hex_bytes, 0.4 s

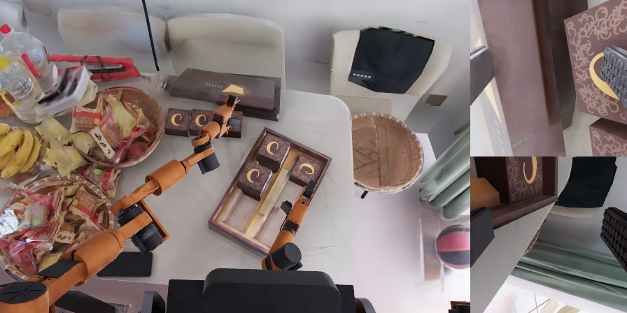R 249 1240 506, 43 42 80, 22 -91 36, 71. L 20 1280 828, 31 61 73, -24 79 -57, 72. Camera 1364, 2 89 45, 100 -2 0

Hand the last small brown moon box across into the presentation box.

80080080080080080000382E87277A800800800000
